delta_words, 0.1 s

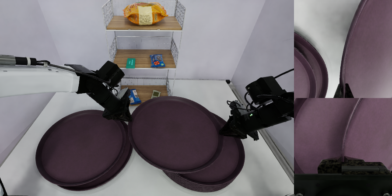R 279 445 321, -45 86 24, -84 -50 20, 6. L -64 446 382, 53 85 6, 84 -51 -17, 6. Camera 589, 1 66 75, 100 -1 0

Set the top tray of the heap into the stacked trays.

R right 37 down 2 near 10 tipaway 1 cw 1 tipleft 1 close 6 L right 43 up 5 away 7 tipaway 1 close 6
